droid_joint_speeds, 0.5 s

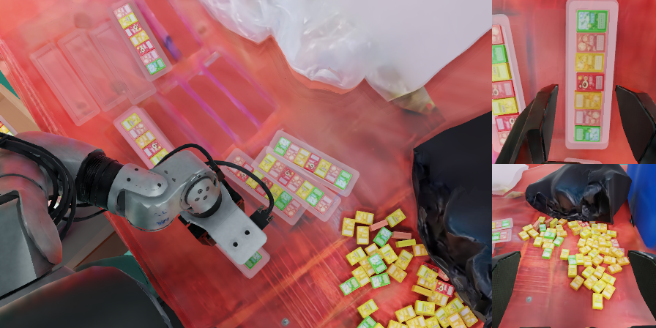R joints 46 -16 12 -47 4 1 6, 166 -139 171, 93 18 -32, 19 -98 2, 82. L joints -19 40 -38 -30 25 64 -62, 181 95 41, 8 -33 -94, -97 -25 1, 45. Camera 165 7 933, 10 17 -98, 87 -50 0

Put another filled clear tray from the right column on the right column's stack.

[0.00, 0.00, 0.00, 0.00, 0.00, 0.00, 0.00, 0.00, -0.02, 0.01, 0.02, 0.02, -0.01, -0.01, -0.01, 0.45]
